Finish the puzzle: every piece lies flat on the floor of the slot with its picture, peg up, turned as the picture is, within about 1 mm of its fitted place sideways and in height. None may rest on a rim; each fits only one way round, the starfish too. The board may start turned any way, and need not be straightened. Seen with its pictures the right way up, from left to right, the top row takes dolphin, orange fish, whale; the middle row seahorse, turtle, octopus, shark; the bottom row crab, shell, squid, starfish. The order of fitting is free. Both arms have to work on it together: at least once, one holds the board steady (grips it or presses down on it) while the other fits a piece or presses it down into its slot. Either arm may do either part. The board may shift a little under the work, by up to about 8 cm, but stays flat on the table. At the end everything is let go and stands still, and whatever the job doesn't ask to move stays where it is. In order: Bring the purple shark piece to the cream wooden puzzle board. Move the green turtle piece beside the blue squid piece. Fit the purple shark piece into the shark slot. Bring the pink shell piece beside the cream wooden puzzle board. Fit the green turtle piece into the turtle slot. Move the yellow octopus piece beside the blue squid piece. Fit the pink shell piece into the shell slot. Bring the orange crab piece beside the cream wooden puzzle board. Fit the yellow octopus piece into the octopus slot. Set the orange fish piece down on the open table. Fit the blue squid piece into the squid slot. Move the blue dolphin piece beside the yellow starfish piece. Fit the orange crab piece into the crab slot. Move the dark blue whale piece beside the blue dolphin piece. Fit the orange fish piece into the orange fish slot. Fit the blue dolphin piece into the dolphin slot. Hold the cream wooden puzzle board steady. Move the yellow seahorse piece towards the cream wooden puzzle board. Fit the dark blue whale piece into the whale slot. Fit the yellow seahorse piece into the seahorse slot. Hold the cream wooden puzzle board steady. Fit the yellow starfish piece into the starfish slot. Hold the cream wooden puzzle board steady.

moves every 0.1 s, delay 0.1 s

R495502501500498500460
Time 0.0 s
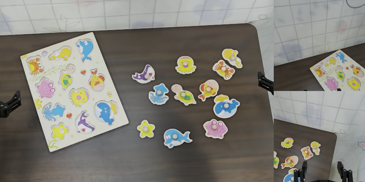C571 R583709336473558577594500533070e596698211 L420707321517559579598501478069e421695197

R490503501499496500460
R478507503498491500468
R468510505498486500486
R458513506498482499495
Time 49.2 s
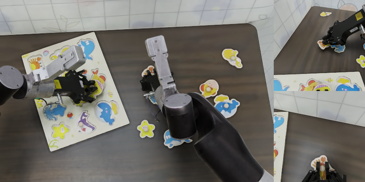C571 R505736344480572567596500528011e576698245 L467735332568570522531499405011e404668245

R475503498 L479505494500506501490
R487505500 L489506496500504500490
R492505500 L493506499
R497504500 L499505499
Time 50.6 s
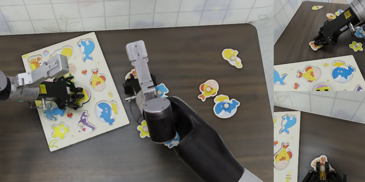C571 R498740344480571567596500529011e570698246 L462739331568571518526500403011e404667245

R500505499 L500504500
R500505499 L500505500
R500505499e505498504 L500504500
R500505499e506497504 L501504499
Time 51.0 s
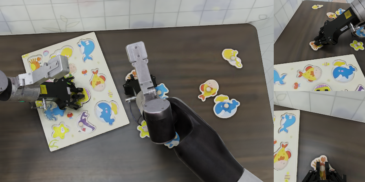C571 R497742343479571567596501529011e571698246 L462741331568571518526500403011e405668245

R503503502 L500504499
R502502501 L500503499
R502502500 L500502500
R501502499 L500502499
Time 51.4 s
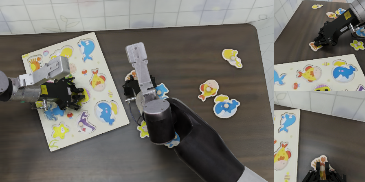C571 R498742344479571567596500529011e572697247 L462741331569571518526500403011e405668245

R501502499 L499502499
R501502499 L499502499
R501502499 L499502499
R501502499 L499502499
R501502499 L499502499
R501502499 L500502499
R501502499
R501502500 L499502499
R501502500
R501502499
R501502499500500500515 L500502499500500500515
R501502499500500500515 L500502499500500500515
R501501500500500500512 L500501499499500500511
R499498501
R499498500
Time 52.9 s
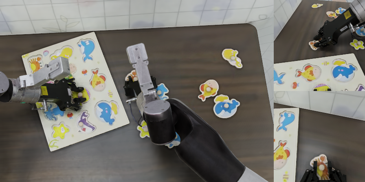C571 R498743343480571567596500529024e572697247 L462742330568571518526500403024e405668245

R499498500
hold
R499493501 L500494501
R499488501 L500489501
R503484500501502501500 L505483501501498500500
R507481500501504501500 L510480501501496500500
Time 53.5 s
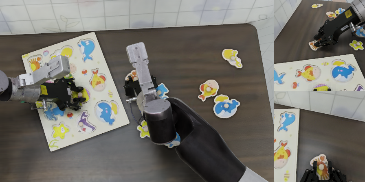C571 R499740343480571567596500529025e572697246 L462740330568571518527499404024e404668245

R519486496500508500500 L521485499501491499500
R527490494500512501500 L530490498501486499500
R536497490500516501500 L542495493500483499500
R543499488500519501500 L549496493501480499500
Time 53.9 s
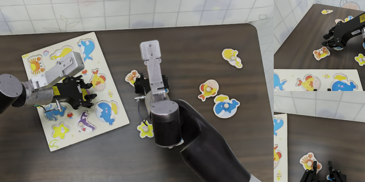C571 R511735342493571570599499511025e572700240 L473736331561572533547500412024e403671239

R545501487500520501500 L554497490501479498500
R545500487500520501500 L555497490500479498500
R546500487500520501500 L556497491500479498500
R546500488500520501500 L557496492500479497500e561548482
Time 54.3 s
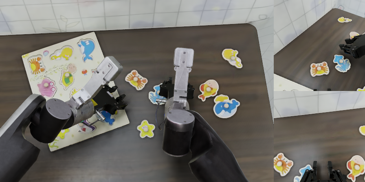C571 R531735337514571569598499481025e572703231 L492736330545572553574502433024e415684233

R540501490500517501500e486505479 L551497491499481497500e564541481
R534501491500515501500e483504481 L545498492500483496500
R522503492499511502500 L533499495500488497500
R516501495500508501500 L523501496499493498500
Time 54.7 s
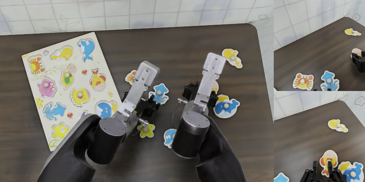C571 R545736334527571565593499463025e569704225 L508736328534571562587501451024e434697228

R510499498501505500500 L511500500500495499500
R505500499 L506500500500497499500
Re492501496 Le498499503
Re492501496 L499498502e495498504
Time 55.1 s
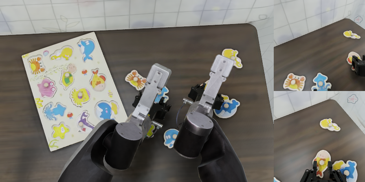C571 R549736333531570564590499457025e568704223 L513737327531571563590499457024e442699227

R498500499 L497498503
R499498500 L499498502
R499498501 L499498502
L499498502
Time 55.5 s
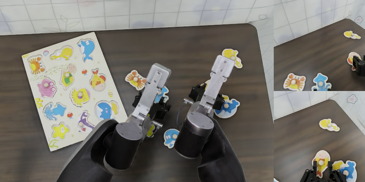C571 R549736333531571564590499457025e567704222 L513736327530571563590500457024e441699227

L499498501
L500499500
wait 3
R501501502 L502502504
R501503504 L504504507
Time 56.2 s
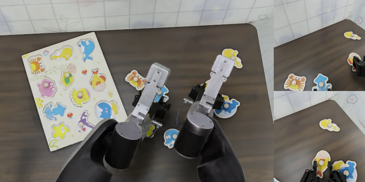C571 R549736333531571564590500457025e566704223 L512736328530571564590500457024e441699228

R502506505 L506507510
R503509506 L507509512
R503510505 L506509511
R503509505 L506509509e499495513
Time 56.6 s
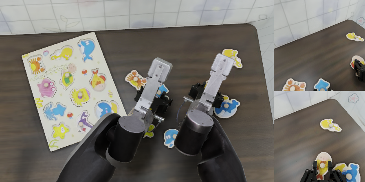C571 R549739335530571564590500457025e567704224 L514739333530571564590499457024e443697231

R502507503 L504508505e497495511
R502506501 L499507503
R501504500 L499506500
R500502500 L500504500
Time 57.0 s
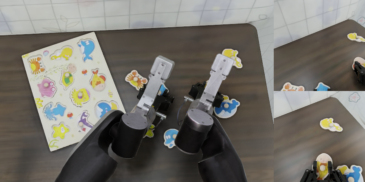C571 R550741336531571564590500457025e567704224 L516741334531571564590499457024e443696234

R500501500500500500481 L500502500500500500481
R499501500500500500481 L500501500500500500481
R499501500500500500489 L500501499500501501490
L500501499500501501495
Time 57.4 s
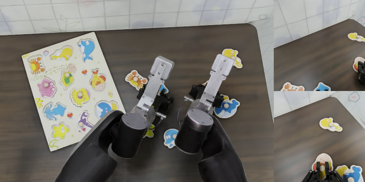C571 R550742336531571564590500457011e567704224 L515742334531571564590499457011e443696234

L500501499500500500495
L500501499500500500495
hold
hold
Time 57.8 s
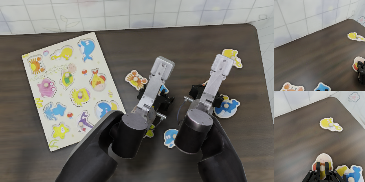C571 R550742336531571564590500457011e567704224 L516742334531570564590500457011e442696234

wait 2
R500495500 L500495500
R500490500 L500490500
R498484498500498500490 L495483501500502499490
R496482497500496500490 L490480500500503499490
R489488491500491500490 L475484500501508500490
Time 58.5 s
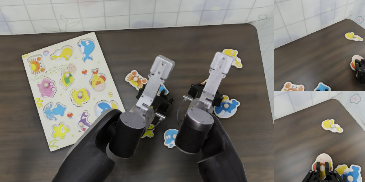C571 R548737336528571564592500460011e568704223 L513738333532571562589500454011e436694235

R483493485500487500490e508501482 L466489497501512500490e445480507
R477498479500482500490e515501478 L447495497501515501490e431469505
R472500476500479500490 L442496495502519501490
R472501475500478499490 L435498496502519502490
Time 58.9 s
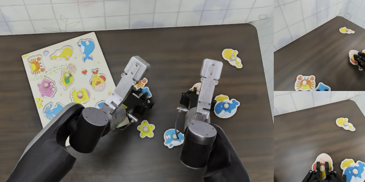C571 R537735328510571570599501485011e574704218 L497735329548571552575498434011e416684235

R472501475500478499490 L437498495501519502490
R472501475500478499490 L435498496501519502490
R472500476500478499490 L436498496501519501490
R472500476500478499490 L436499496501518501490
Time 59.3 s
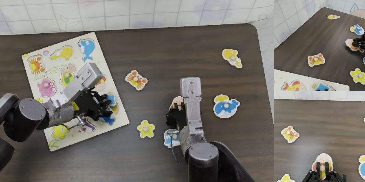C571 R524735318487571569598501518011e586702216 L473735324562570535551498414011e398669233

R472500476500478499490 L438499496501519501490
R472499478501478499490 L446499497501516501490e496491503
R472498479501478499490 L453499499501513501490e501496505
R472498479501478498490 L469501500501509500490
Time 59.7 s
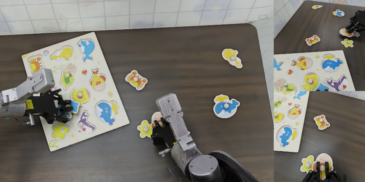C571 R511736307464571560587502549011e597697220 L451736319568571518527499404011e394663234

R472498479502478499490 L480503502501506500490
R472498479501478499490 L491505501501504500490
R472498480501478499490 L495505502501502500490
R472497481502478499490 L500504501
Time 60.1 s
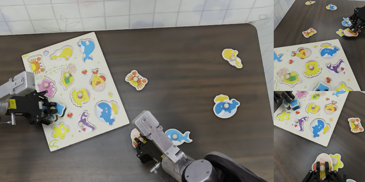C571 R500736297449571548569502572011e603693228 L445738319569571515521500402011e395663236

R472498481502478499490 L501503502
R471498481501478500490 L502501502
R471498481501478500490 L502499501e499494504
R476498485502481499490 L502499501e498493504
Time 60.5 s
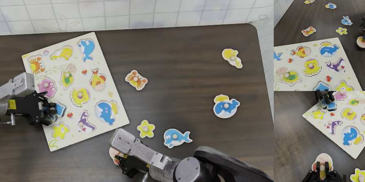C571 R486736286434571525538502593011e603689240 L445739319569571514521499402011e396663236

R478498487502484500490 L500498502
R483500491502489500490 L501498502
R489503495501492500490
R493505497500495500490
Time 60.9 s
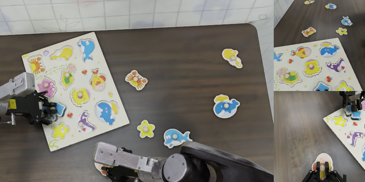C571 R479736281431571515521501598011e601687248 L445739320569571514521500402011e395662237

R497506501
R498504500
R499503500
Le498494503
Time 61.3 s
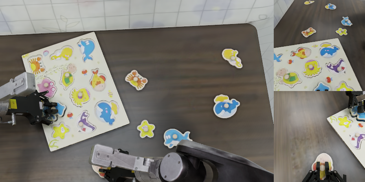C571 R478739280431571513519500598011e599687249 L445739320569571514520500402011e395662237

Le499494503
L498500500
hold
hold
